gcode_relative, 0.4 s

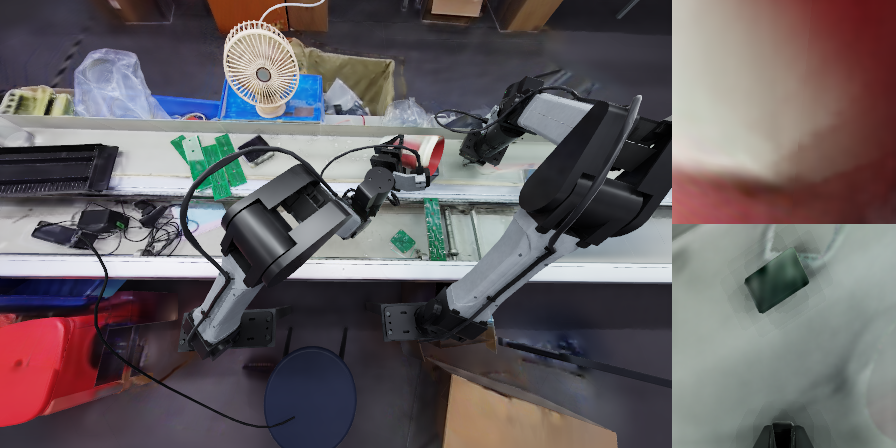R 434 -426 16, 22 -13 -97, -51 -86 0, 8. L 408 -196 96, 83 -56 -2, -27 -37 -89, 73. Camera 63 -1 559, 31 -4 -95, -4 -100 3

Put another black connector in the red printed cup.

T1 G91 G1 X-25.7 Y34.8 Z53.0 A12.1 B-3.2 C0.5 S0.0
T2 G91 G1 X0.0 Y0.0 Z0.0 A0.0 B0.0 C0.0 S60.5
